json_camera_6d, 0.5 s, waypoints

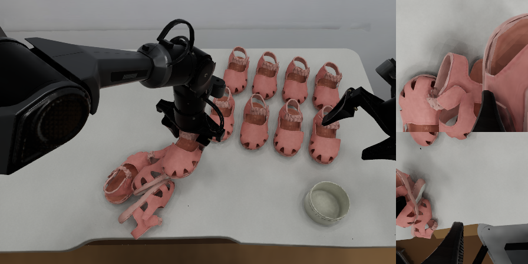R 273 7 563, -47 38 80, 78 61 17, 96. L -15 12 667, 0 52 85, 86 43 -27, 56. Camera 712, 0 -52 -86
{"right": {"position": [0.273, 0.007, 0.563], "rotation": [0.422, -0.699, 0.577, 0.777, 0.607, 0.168], "gripper": 0.096}, "left": {"position": [-0.015, 0.012, 0.667], "rotation": [0.504, -0.738, 0.449, 0.864, 0.427, -0.266], "gripper": 0.056}}

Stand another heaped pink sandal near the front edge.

{"right": {"position": [0.273, 0.007, 0.563], "rotation": [0.420, -0.700, 0.577, 0.778, 0.606, 0.168], "gripper": 0.097}, "left": {"position": [0.079, 0.074, 0.682], "rotation": [0.290, -0.802, 0.522, 0.957, 0.235, -0.170], "gripper": 0.016}}
